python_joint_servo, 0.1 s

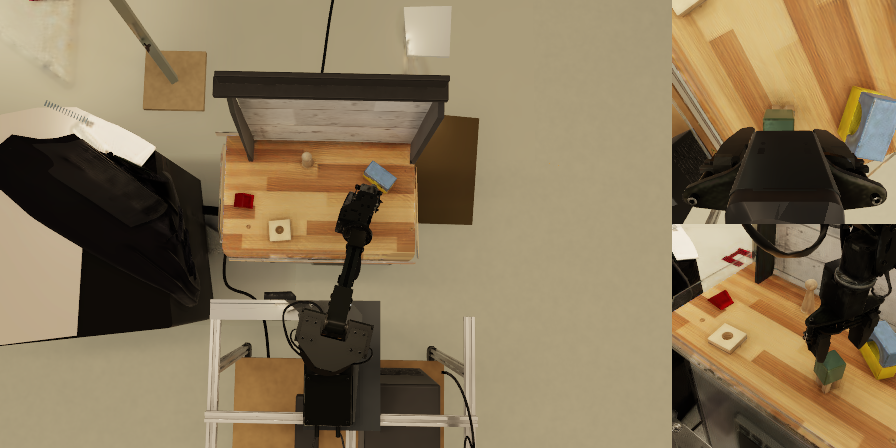R joints -13 2 35 2 53 -79, 253 -60 85, 1 0 -100, 90 -43 1, 46. Camera 98 -7 1287, 11 0 -99, 2 -100 0
arm.servo_j([-0.230, 0.030, 0.616, 0.034, 0.917, -1.379])
arm.gripper.move(0.046)

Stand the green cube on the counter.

arm.servo_j([-0.230, 0.049, 0.631, 0.037, 0.897, -1.380])
arm.gripper.move(0.047)
